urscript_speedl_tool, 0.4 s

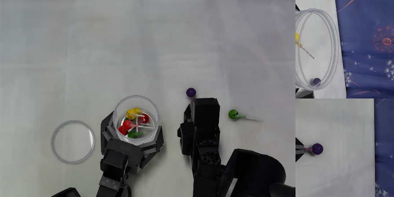R 106 836 221, -4 64 76, 100 0 5, 2. L -20 811 201, 32 18 93, 94 0 -33, 99. Camera 862, 0 96 29, 100 0 0

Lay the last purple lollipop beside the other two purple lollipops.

speedl(in_tool([0.023, -0.001, -0.018, -0.01, -0.01, 0.00]), a=5) # right
rq_move(224) # right
speedl(in_tool([0.000, 0.000, 0.000, 0.00, 0.00, 0.00]), a=5) # left
rq_move(65) # left
